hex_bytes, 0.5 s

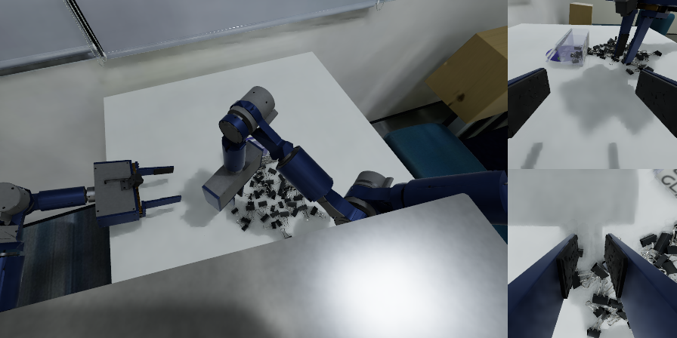R -54 608 284, -7 100 6, 61 -1 79, 25. L -219 570 302, 87 35 34, 36 0 -93, 86. Base. Head -14 58. Camera 655, 0 85 52, 100 0 0

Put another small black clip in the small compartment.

79F78383F7F878C90DB50800800800800800800000800800800800800
